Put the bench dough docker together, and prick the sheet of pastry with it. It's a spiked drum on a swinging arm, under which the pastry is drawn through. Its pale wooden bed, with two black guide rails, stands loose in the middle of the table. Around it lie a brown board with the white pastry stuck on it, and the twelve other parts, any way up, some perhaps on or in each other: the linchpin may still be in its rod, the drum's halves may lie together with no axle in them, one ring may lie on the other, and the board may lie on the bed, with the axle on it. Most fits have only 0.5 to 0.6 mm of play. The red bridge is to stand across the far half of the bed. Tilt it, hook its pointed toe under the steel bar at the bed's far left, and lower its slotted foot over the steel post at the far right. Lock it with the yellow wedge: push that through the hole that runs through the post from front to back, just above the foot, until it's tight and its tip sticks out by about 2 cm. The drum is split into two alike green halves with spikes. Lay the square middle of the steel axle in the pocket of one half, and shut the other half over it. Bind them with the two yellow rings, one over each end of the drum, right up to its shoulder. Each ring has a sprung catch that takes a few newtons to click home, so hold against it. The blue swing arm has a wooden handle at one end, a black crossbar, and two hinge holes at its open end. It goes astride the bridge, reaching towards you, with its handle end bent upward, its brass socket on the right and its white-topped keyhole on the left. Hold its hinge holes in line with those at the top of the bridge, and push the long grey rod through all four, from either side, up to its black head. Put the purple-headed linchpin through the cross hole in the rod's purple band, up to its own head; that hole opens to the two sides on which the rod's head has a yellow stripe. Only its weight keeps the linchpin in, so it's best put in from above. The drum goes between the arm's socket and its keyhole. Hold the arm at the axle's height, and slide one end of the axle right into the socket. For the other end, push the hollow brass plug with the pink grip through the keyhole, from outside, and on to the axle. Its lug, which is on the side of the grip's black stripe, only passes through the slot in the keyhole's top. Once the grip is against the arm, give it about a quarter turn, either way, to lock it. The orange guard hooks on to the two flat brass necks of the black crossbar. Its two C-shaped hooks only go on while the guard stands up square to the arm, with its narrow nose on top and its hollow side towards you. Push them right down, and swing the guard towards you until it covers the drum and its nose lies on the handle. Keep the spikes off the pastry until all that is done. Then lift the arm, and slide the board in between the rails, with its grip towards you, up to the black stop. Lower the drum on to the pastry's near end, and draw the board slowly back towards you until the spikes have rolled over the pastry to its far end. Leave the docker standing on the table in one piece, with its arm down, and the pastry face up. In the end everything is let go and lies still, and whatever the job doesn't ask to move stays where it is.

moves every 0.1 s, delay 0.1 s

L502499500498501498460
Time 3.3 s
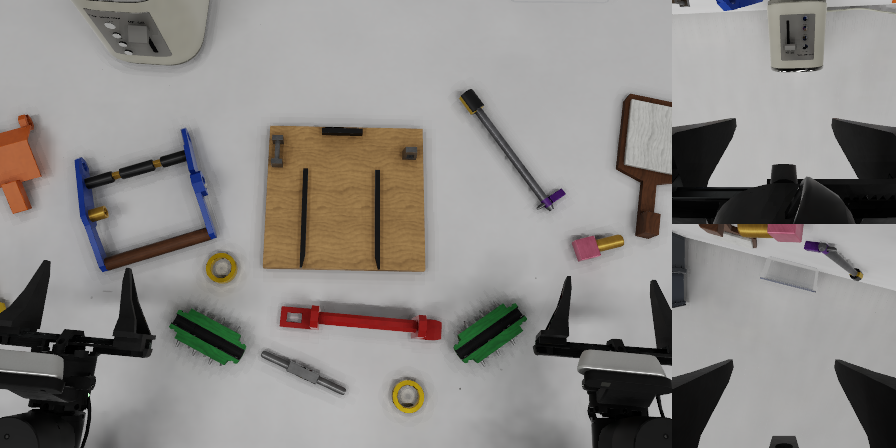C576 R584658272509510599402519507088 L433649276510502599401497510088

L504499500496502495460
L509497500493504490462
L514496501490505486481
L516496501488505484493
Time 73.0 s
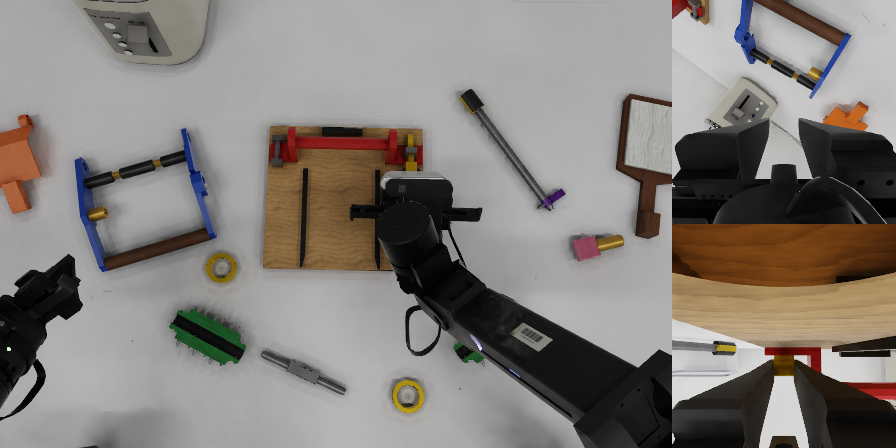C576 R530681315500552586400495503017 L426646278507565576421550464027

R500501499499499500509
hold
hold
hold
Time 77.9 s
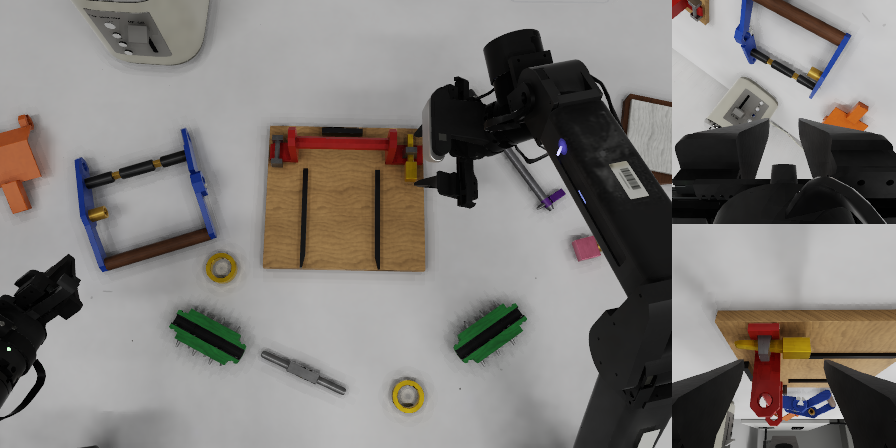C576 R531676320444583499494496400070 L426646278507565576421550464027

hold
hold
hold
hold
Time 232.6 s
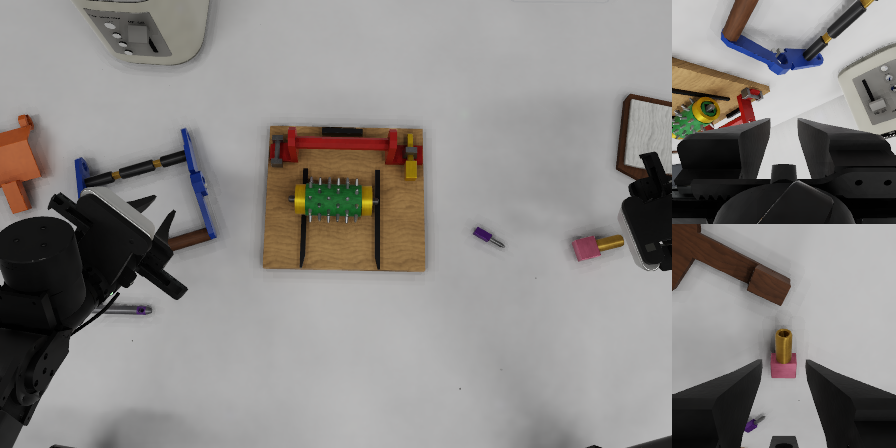C576 R601675292489599495519497402038 L451657295531563571424472558025

R498517500
R498516502
R499513502
R499510502
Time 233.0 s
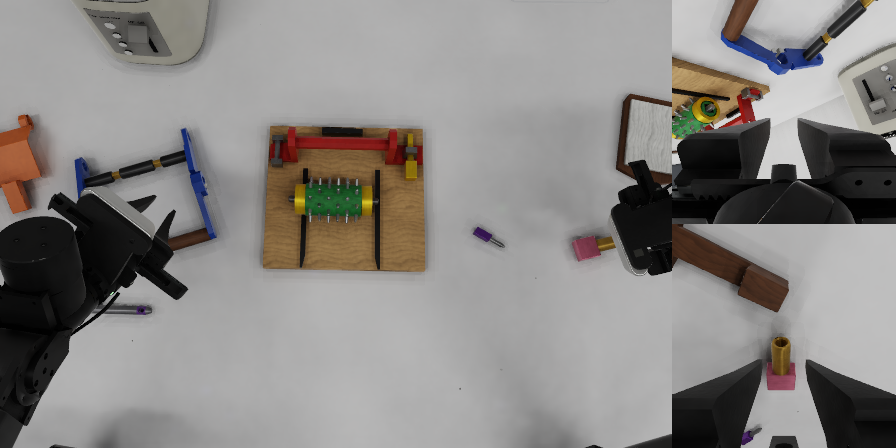C576 R600681291489599494519496402038 L451657296531563571424472558025

R499509502
R499509501
R499509501
R499508501
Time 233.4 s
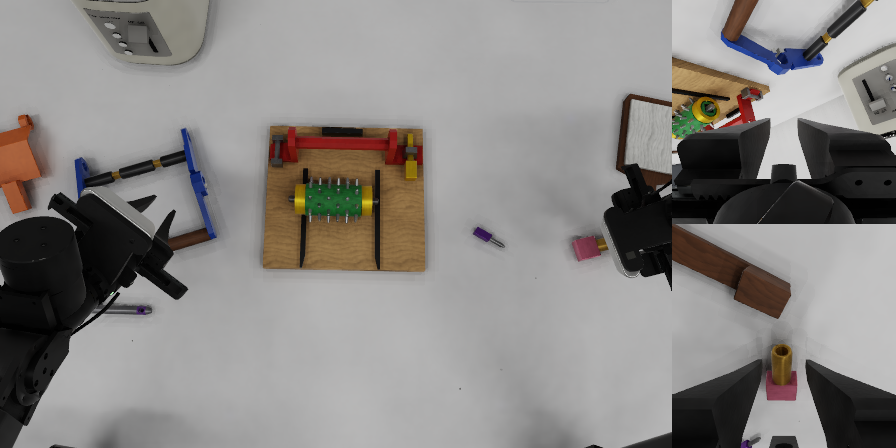C576 R600684291489599494520497402038 L451657296531563571424472558025

R499507501
R499504501
R499502501
hold
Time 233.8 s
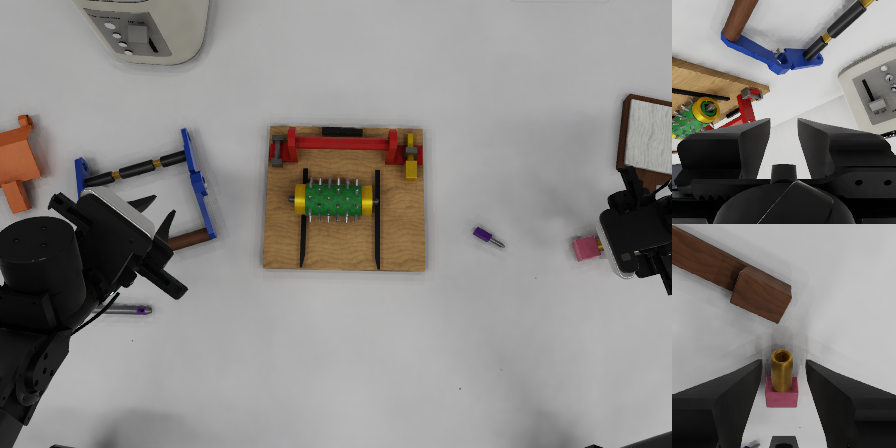C576 R600686291489599495520497402038 L451657296531563571424472558025

hold
hold
hold
hold
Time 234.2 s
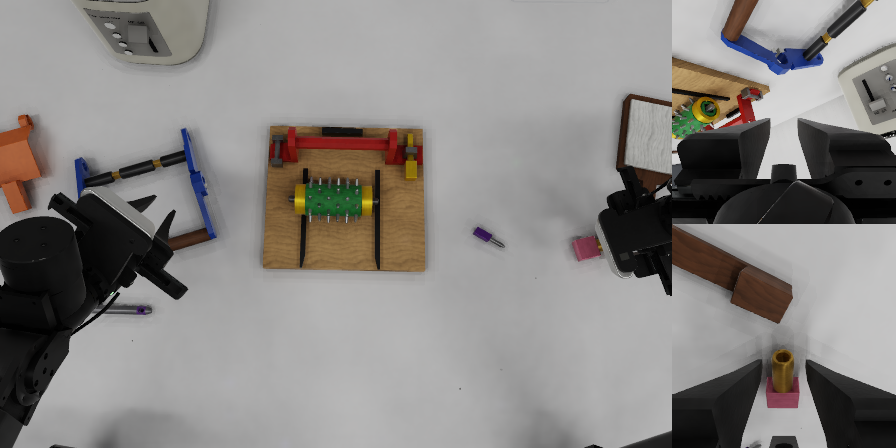C576 R600686291489599495519497402038 L451657296531563571424472558025

R500500500500500500462
R500500500500500500462
R500500500500500500478
R500500500500500500483
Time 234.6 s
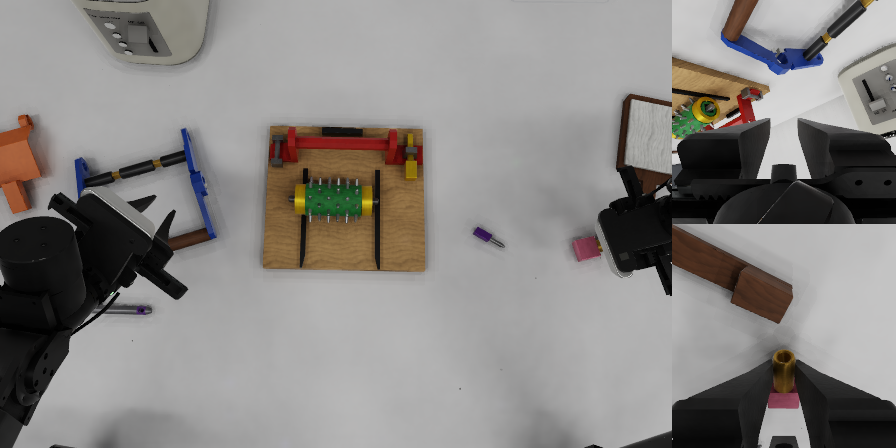C576 R600686291489599495519497402018 L451657296531563571424472558025

R500500500500500500483
R500500500500500500483
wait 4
R500495500 L503499501500500497525
R500490500 L506499501500499494525
R499481501 L513498502499498487513
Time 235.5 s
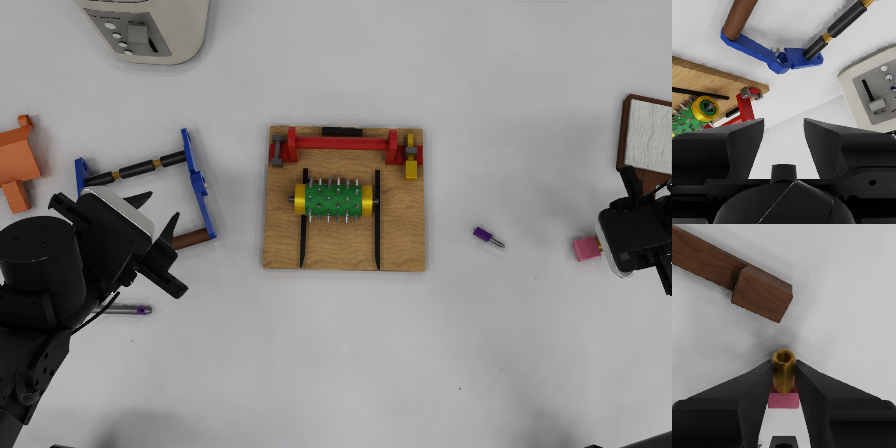C576 R600686291489599495519497402018 L451656296532563571423473558042

R499473501 L517498502498497482500
R493477507506500501490 L520497502497497479500
R486486513510500502490 L520496502497497478500
R478494523516500504490 L521496501496497477500
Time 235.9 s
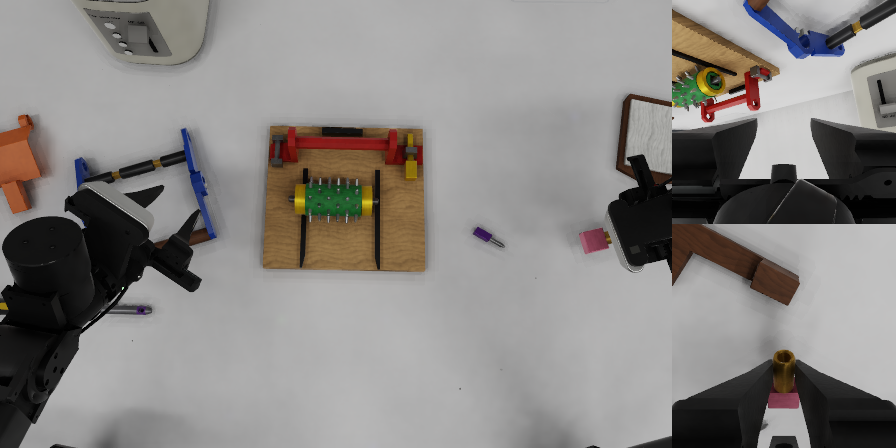C576 R598679293489599499519501402018 L457655297541556571417492555049

R475498530520501506490 L520495500495497478500
R484498523515501504490 L513496500497498486500
R483495523515500504490 L513497499496499486500
R477493525518499506490 L516497498495499482500
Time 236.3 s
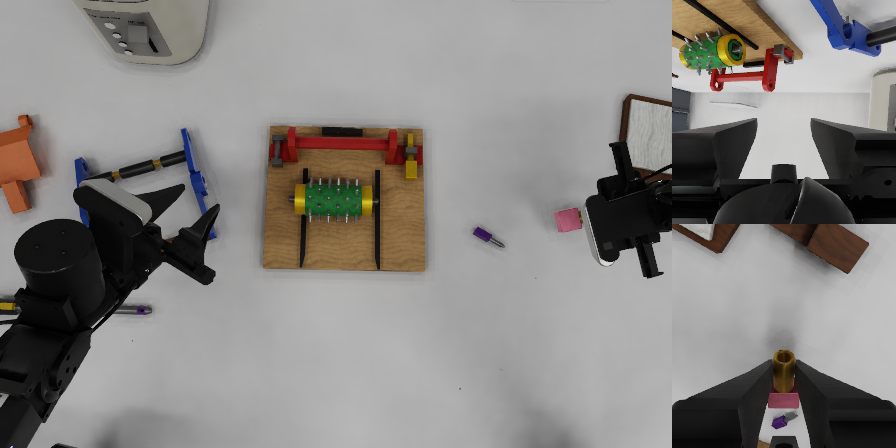C576 R590679300484597517519520404018 L463653297551549571415514551049

R469490528521498508490 L519496496493500479500
R468487528523498509490 L519495496493500479500
R467483525522497509490 L519495494492501479500
R467480523522496510490 L519495494492501479500
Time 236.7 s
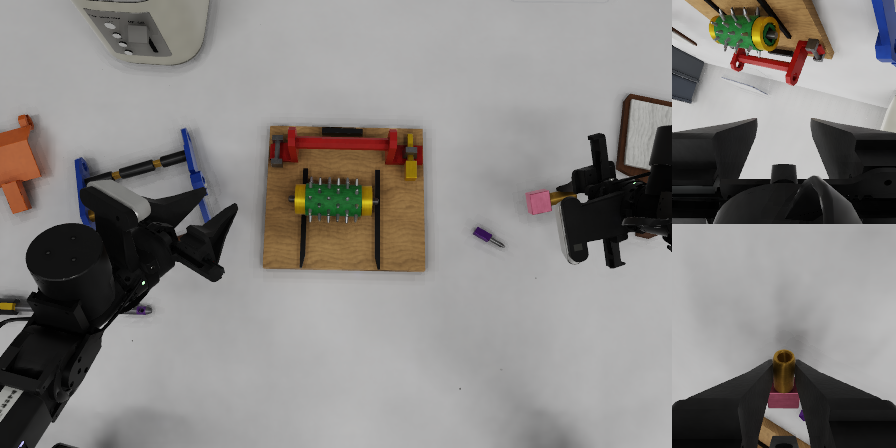C576 R579678307475589537519542411018 L469651296562541567422539549049

R466478519522495511490 L518494493491502480500
R466476516522494511490 L518494492490502480500
R465473512521493511490 L517494491489503481500
R465471509521493511490 L517494490489503481500
